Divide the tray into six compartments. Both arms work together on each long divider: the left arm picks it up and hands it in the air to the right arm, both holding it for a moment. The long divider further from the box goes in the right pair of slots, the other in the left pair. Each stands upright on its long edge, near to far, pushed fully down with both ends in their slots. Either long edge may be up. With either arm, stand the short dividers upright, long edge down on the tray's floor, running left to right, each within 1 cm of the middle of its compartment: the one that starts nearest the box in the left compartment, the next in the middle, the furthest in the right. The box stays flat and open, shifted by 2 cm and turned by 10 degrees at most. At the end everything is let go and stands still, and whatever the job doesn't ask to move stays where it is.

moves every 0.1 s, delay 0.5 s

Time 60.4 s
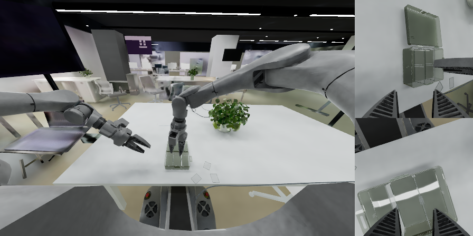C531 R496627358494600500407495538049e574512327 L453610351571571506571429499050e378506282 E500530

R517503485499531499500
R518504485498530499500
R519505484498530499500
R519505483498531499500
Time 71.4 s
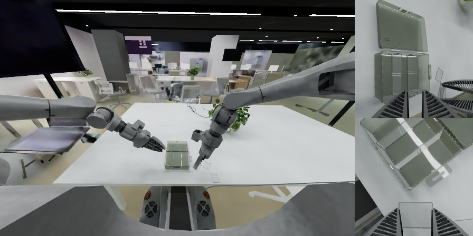C531 R527632343477597500558514580044e608513309 L478612353570570513571429499020e380506285 E500530

R504490515504493509500 L527503498501499500500
R504491514505493509500e512511481 L528502498
R505492513505493509500 L528502498501499499500
R504494510504493509500 L528503498
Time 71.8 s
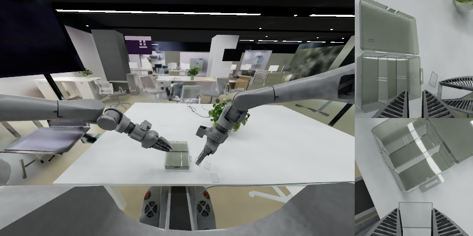C531 R529629347467594500545516588044e614515303 L488612354570570516571429499020e382506289 E500530

R504495510505493508500 L528503498501499500500
R503496509505493508500 L528503498
R503497507505493509500 L528502497501499500500
R503498505506493509500 L527503497
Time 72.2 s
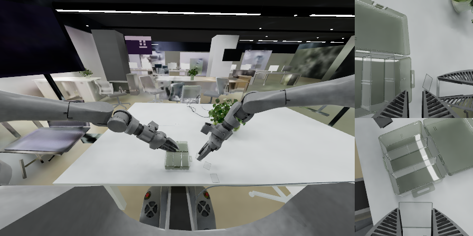C531 R531625353456590500532516593044e619517296 L498613354570569519571429499020e385506294 E500530

R502498504506493508500 L527503496501499500500
R501499502506493508500 L527503497
R501500501506493508500 L528503496500499499500
R501500500506494509500 L524503497
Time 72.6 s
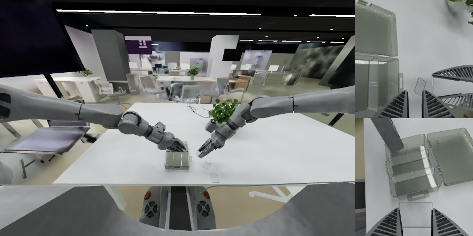C531 R532623356446584500520512597044e622521291 L508614355569569521571429499020e389507300 E500530

R500500500506494509500 L519503496500499500500
R501500500504496505500 L511502497
L505501496
L502501497
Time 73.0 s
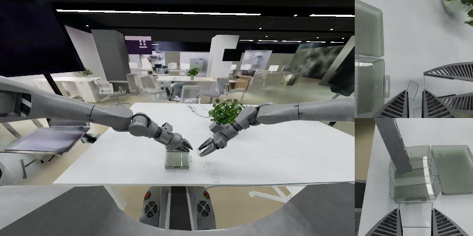C531 R532623358436577501508505600044e623525287 L518615356569568524571429499020e394508306 E500530

L502501497
L502500497
L501500498
hold
